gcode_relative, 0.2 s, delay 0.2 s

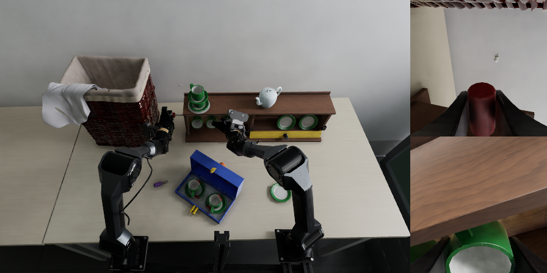R 500 -98 124, 88 3 -47, -16 -92 -36, 51. L 526 162 150, 95 -9 -31, 31 -2 95, 23. Camera -158 4 998, 55 0 -83, -3 -100 -3

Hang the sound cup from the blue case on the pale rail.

T1 G91 G1 X0.1 Y-0.4 Z0.6 A0.0 B0.0 C0.0 S40.9
T2 G91 G1 X-0.5 Y0.8 Z0.0 A0.2 B0.0 C-0.3 S12.2
